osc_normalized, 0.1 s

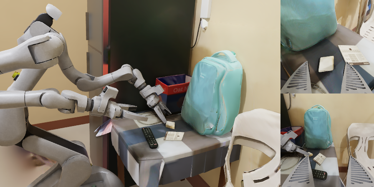R 347 -252 235, 94 2 -34, 2 -100 0, 119. L 624 -26 61, 49 -45 -75, -66 -75 1, 112. Camera 1 -1122 678, 35 87 -34, 93 -37 0

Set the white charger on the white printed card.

[0.000, 0.000, 0.000, 0.000, 0.000, 0.000, -0.98, 0.003, -0.002, -0.007, 0.000, 0.000, 0.000, -0.89]
